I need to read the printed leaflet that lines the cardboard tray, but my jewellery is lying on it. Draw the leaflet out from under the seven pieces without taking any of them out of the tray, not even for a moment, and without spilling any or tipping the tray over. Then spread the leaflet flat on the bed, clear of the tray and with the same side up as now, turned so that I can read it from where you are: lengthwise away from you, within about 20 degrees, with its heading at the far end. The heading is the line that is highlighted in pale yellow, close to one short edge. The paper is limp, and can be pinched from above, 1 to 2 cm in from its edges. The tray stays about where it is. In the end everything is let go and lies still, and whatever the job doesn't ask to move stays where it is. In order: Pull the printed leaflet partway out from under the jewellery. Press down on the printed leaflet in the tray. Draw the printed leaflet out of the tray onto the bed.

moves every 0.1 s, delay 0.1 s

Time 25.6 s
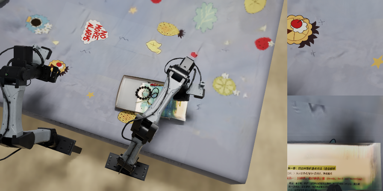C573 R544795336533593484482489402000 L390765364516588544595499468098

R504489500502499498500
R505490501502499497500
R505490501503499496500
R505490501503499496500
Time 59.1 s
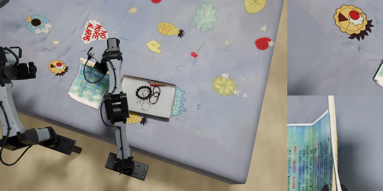C573 R431819388434574512539520590007 L363765364499588547600499506098

R504523502492498504494
R503518499493498504494
R503514495493499503494
R502511494494499503494
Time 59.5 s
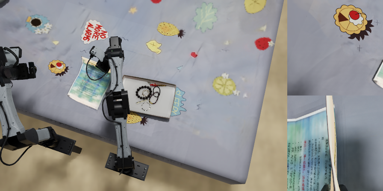C573 R432824391433574510538522590007 L363765364499588547600499506098

R501510493494499503494
R501510494494499503494
R501510494494499503494
R501511495494500503494
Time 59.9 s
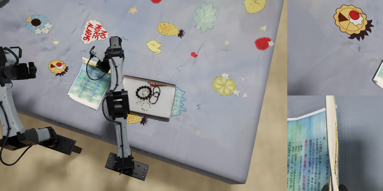C573 R432824391433574510538522590007 L363765364499588547600499506098

R502511494495500503494
R501508496496500502494
R500504496
R499503497
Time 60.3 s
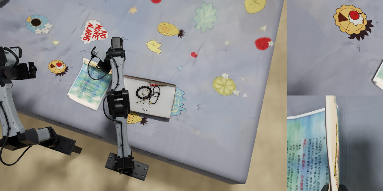C573 R433826391431572508537526589007 L363765364499588547600499506098

R499502499
hold
hold
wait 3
R500500501501500499540
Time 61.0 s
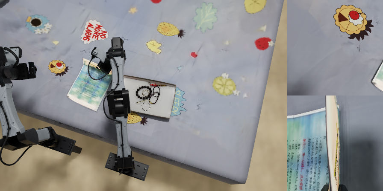C573 R433826390431572506537527589007 L363765364499588547600499506098

R500501501502500499540
R502502503503500499540
R503503504504500498540
R503501508507500497538
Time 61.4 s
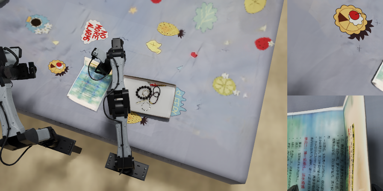C573 R433828390431572506537528589061 L363765364499588547600499506098

R504500511509500497519
R505499512510500496500
R506496515511500495500
R507493517513501495500
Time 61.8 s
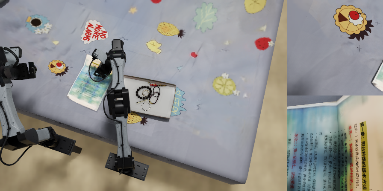C573 R433831391432572508536525590089 L363765364499588547600499506098

R508491517513501494500
R508484515513501494500
R509471516515501494500
R509454511515501495500
